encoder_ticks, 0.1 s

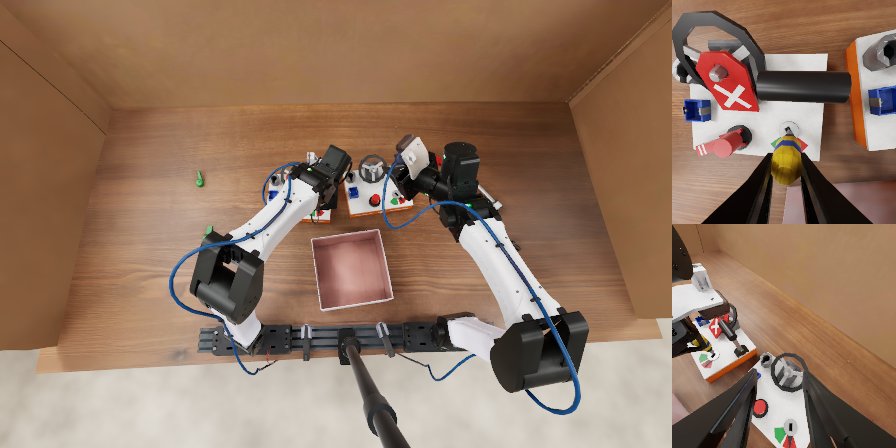R joints 9 79 56 -9 -28 -23, 392 -111 244, 67 57 -47, 69 -72 10, 39. L joints -32 107 81 -52 -15 -27, 360 79 119, 31 10 -95, -2 -99 -11, 23. Camera 31 33 899, 31 -1 -95, -2 -100 0
2146,2952,2684,1947,1728,1782,39,1685,3264,2974,1460,1877,1736,23

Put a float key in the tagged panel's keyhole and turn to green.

2146,2952,2684,1947,1728,1782,40,1704,3218,2939,1498,1927,1903,0
